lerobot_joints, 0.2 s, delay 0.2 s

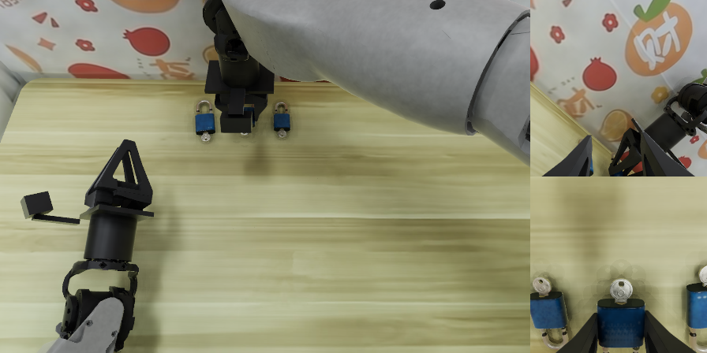R joints -61 -18 88 63 31 41 71, 619 -7 31, -10 -3 -100, 1 100 -3, 34. L joints -23 5 -12 -102 54 -23 11, 491 146 119, 98 -2 18, -15 -61 77, 37. Camera 242 -56 561, 44 2 -90, 3 -100 -1
{"right_j1.pos": -61.1, "right_j2.pos": -18.2, "right_j3.pos": 88.4, "right_j4.pos": 62.7, "right_j5.pos": 31.5, "right_j6.pos": 41.1, "right_j7.pos": 70.9, "right_grip.pos": 38, "left_j1.pos": -23.2, "left_j2.pos": 4.8, "left_j3.pos": -11.7, "left_j4.pos": -101.5, "left_j5.pos": 54.4, "left_j6.pos": -22.7, "left_j7.pos": 11.3, "left_grip.pos": 41}

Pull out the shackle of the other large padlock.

{"right_j1.pos": -60.6, "right_j2.pos": -17.3, "right_j3.pos": 88.7, "right_j4.pos": 61.1, "right_j5.pos": 32.2, "right_j6.pos": 41.7, "right_j7.pos": 69.7, "right_grip.pos": 55, "left_j1.pos": -23.3, "left_j2.pos": 4.9, "left_j3.pos": -11.8, "left_j4.pos": -101.4, "left_j5.pos": 54.5, "left_j6.pos": -22.6, "left_j7.pos": 11.6, "left_grip.pos": 42}
